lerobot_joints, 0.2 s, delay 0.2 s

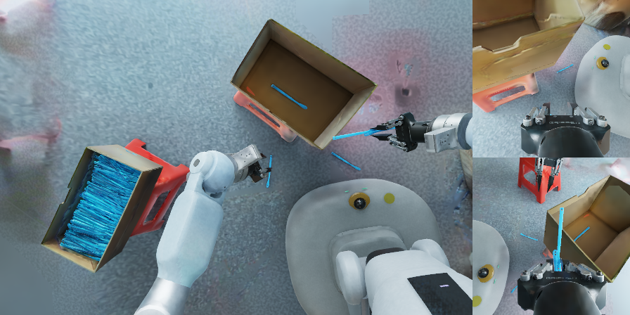R joints 40 43 -88 113 56 -29 -23, 395 -11 552, 8 52 -85, 99 2 10, 16. L joints -35 -19 91 -97 -43 28 53, 353 282 468, -12 -40 -91, -92 -29 25, 36. Camera 478 250 1515, -9 11 -99, -19 -98 -10
{"right_j1.pos": 39.6, "right_j2.pos": 42.9, "right_j3.pos": -88.0, "right_j4.pos": 113.2, "right_j5.pos": 56.0, "right_j6.pos": -28.9, "right_j7.pos": -22.8, "right_grip.pos": 15, "left_j1.pos": -34.7, "left_j2.pos": -19.0, "left_j3.pos": 91.3, "left_j4.pos": -97.5, "left_j5.pos": -43.4, "left_j6.pos": 27.6, "left_j7.pos": 53.4, "left_grip.pos": 34}

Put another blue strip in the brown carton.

{"right_j1.pos": 41.2, "right_j2.pos": 45.4, "right_j3.pos": -87.0, "right_j4.pos": 112.0, "right_j5.pos": 57.2, "right_j6.pos": -30.1, "right_j7.pos": -22.8, "right_grip.pos": 0, "left_j1.pos": -34.8, "left_j2.pos": -19.4, "left_j3.pos": 94.7, "left_j4.pos": -96.9, "left_j5.pos": -46.0, "left_j6.pos": 27.2, "left_j7.pos": 50.2, "left_grip.pos": 34}
